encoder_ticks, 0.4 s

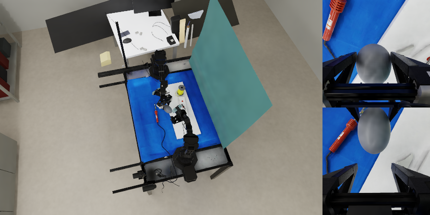R joints -16 -6 47 73 33 -103, -1 -93 115, -34 66 -67, 88 47 1, 60. L joints -9 19 -2 6 67 141, -53 4 118, 7 -13 -99, 88 47 0, 56. Camera -306 -850 1864, 11 44 -89, 97 -24 0
1862,1974,2587,2876,2420,879,60,1941,2263,2022,2112,2805,3653,56

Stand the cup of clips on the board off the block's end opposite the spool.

1874,1985,2574,2877,2410,884,62,1943,2264,2022,2112,2805,3654,15
